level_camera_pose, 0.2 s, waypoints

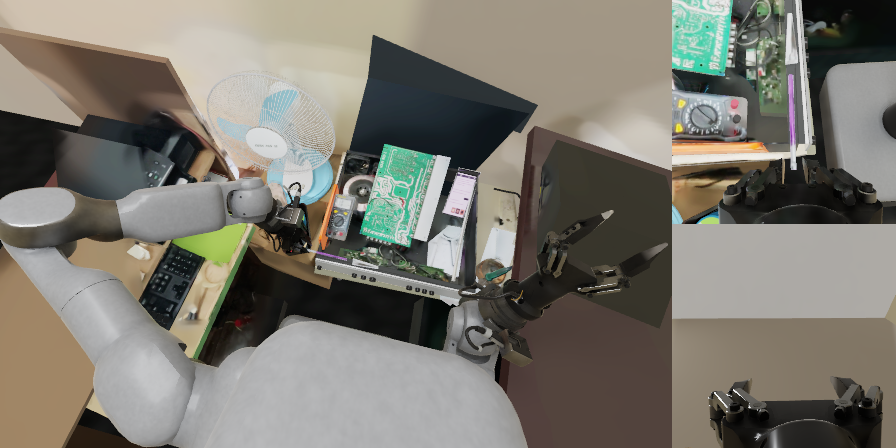R 382 408 151, 42 -84 35, 88 28 -38, 88. L -80 948 298, 37 93 -9, -26 1 -96, 22. Camera 1028, 0 93 37, 100 0 0
R595602288542416535588528462088 L480737325537593491474501404022

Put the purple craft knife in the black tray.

L481739324537592491474501403022
